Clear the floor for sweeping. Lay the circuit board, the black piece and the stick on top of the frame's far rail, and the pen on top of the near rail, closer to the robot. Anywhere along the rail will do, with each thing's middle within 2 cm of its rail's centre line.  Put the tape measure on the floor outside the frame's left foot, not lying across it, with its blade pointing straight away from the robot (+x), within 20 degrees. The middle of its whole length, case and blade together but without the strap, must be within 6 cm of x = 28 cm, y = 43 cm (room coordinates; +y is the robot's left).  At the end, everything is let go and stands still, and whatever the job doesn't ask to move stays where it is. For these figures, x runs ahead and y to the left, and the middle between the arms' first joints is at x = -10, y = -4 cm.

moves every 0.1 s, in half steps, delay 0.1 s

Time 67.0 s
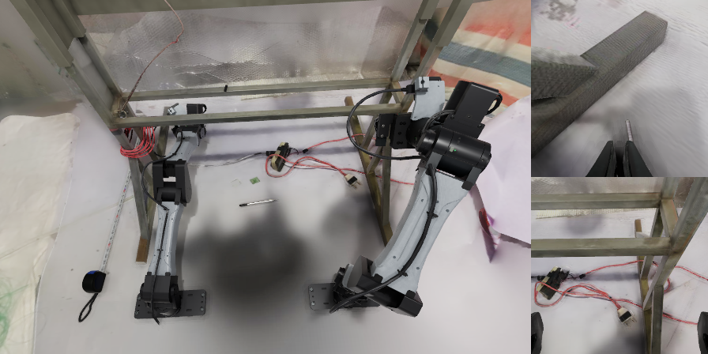C558 R570622362496557582600500504098 L404729453438553558569501572008

L512514497
L510514497
L510514497
L510516497
L510514497
L510514497
L510514497
L510514497
L510514497
L510514497
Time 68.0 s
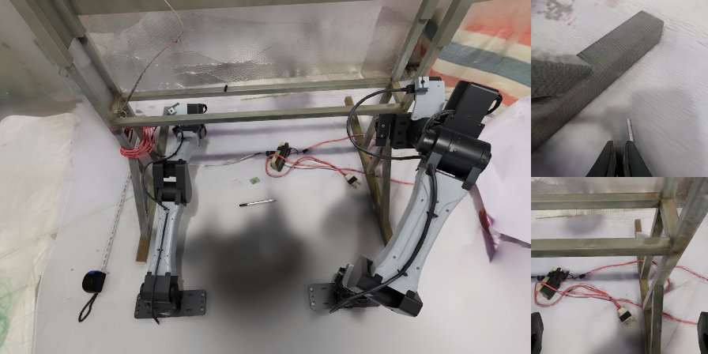C558 R570622362496557582600500504098 L405729453439553559570501572008

L508514496
L508514496496504498500
L504502498498502500500
L500490498500500500500
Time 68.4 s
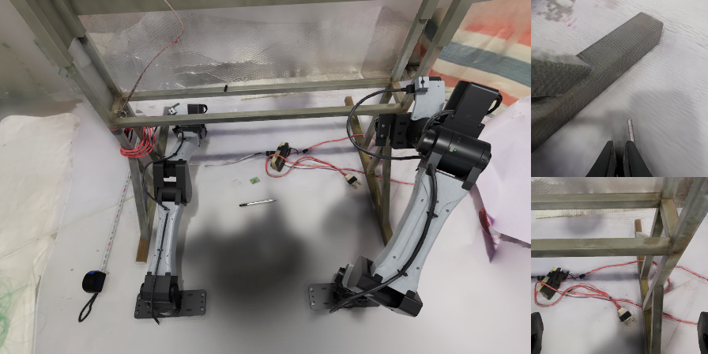C558 R570622362496557582600500504098 L405729453438552559569500572008

L500490498
L500490500
L500490500
L500490500
L500490500
L500490500
L500490500
L500490500
L500490500
L500490500
L502490502
L500490500
L500490500
L496440498506498500500
L494392496510494503500
L509362474510492505500
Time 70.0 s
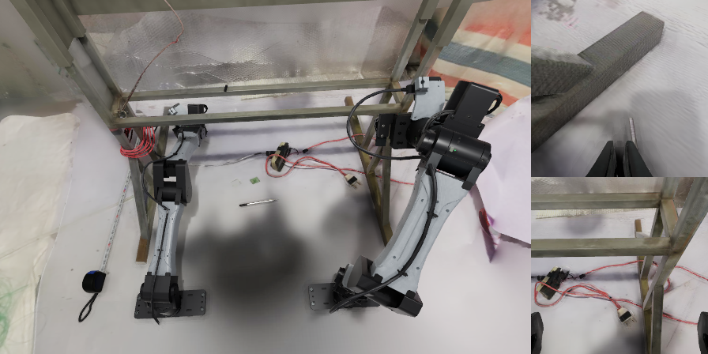C558 R570622362496557582600500504098 L405729452438553558569502572008

L528334460514488505500
L524346469518490505500
L536380470524490503500
L538432458518490501500
